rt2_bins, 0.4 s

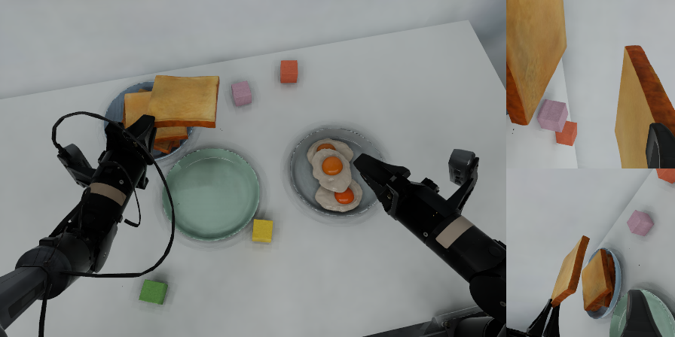R 271 -163 183, 87 39 -31, -12 -44 -89, 35. L 430 150 150, 87 -44 -23, 24 -4 97, 8. Camera 105 44 697, 36 -8 -93, -21 -98 0

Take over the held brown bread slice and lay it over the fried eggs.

0 136 157 123 163 136 124 168 111 94 133 120 124 106 240
